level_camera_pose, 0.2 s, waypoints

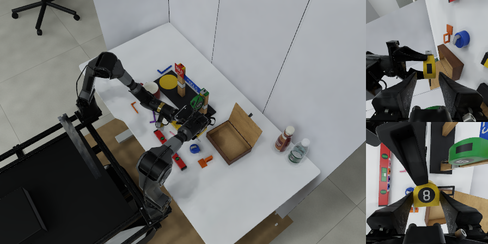R 68 1157 682, 4 91 40, 70 -31 64, 60. L 30 1167 712, 85 4 -52, 14 94 31, 50. Camera 1291, 0 85 52, 100 0 0
R517789420504591540570469564060 L507792428585504448514594531050

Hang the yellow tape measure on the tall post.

R518789421506591541570467564019
